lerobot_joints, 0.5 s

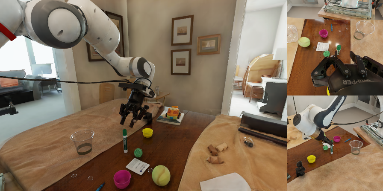R joints -1 46 14 -77 -14 80 -2, 538 59 127, -63 -21 -75, -31 95 0, 52. Camera 204 -449 435, 63 73 -27, 75 -66 -1
{"j1.pos": -0.7, "j2.pos": 46.0, "j3.pos": 13.9, "j4.pos": -77.0, "j5.pos": -13.9, "j6.pos": 80.2, "j7.pos": -1.6, "grip.pos": 58}

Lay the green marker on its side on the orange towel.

{"j1.pos": 1.0, "j2.pos": 54.1, "j3.pos": 12.9, "j4.pos": -65.5, "j5.pos": -15.6, "j6.pos": 73.8, "j7.pos": -3.9, "grip.pos": 59}
